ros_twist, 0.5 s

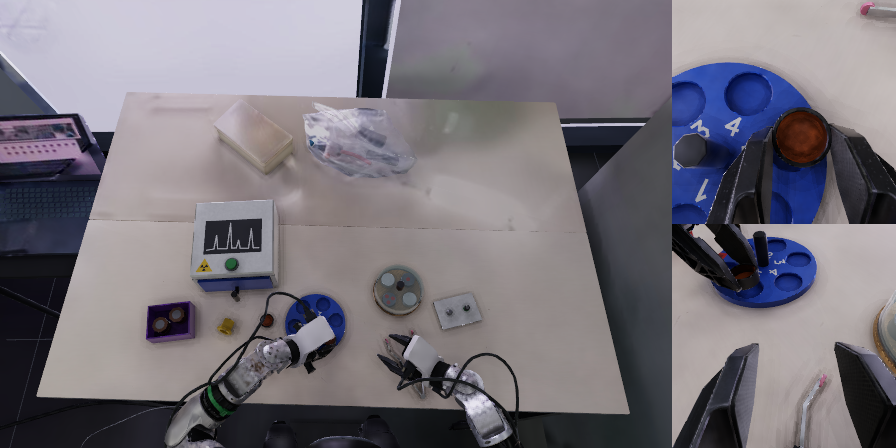R 248 -91 62, 49 76 -42, 84 -54 -1, 42. L 267 30 32, 36 -64 -68, -85 -52 3, 29. Camera 78 15 985, 43 0 -90, 2 -100 0

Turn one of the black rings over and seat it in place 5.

right_twist: {linear: {x: 0.000, y: 0.000, z: 0.000}, angular: {x: 0.00, y: 0.00, z: 0.00}}
right_gripper: {position: 0.043}
left_twist: {linear: {x: 0.000, y: 0.001, z: -0.001}, angular: {x: 0.00, y: -0.01, z: 0.00}}
left_gripper: {position: 0.000}
